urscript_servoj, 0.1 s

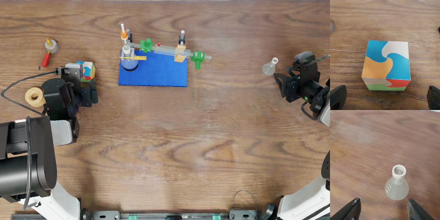R joints -26 108 51 11 -44 -32, 428 -335 88, 76 39 -53, 43 -90 -5, 46. L joints 8 106 33 40 10 7, 419 287 56, 84 -4 -54, -5 -100 0, 78. Camera 31 33 906, 32 -1 -95, -1 -100 1
servoj([-0.4526, 1.8888, 0.8891, 0.1873, -0.7634, -0.5617]) # right
rq_move(128) # right
servoj([0.1402, 1.8458, 0.5677, 0.6957, 0.1725, 0.1135]) # left
rq_move(39) # left

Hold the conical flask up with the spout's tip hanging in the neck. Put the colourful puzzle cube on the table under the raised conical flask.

servoj([-0.4860, 1.9769, 0.9355, 0.2122, -0.8429, -0.6403]) # right
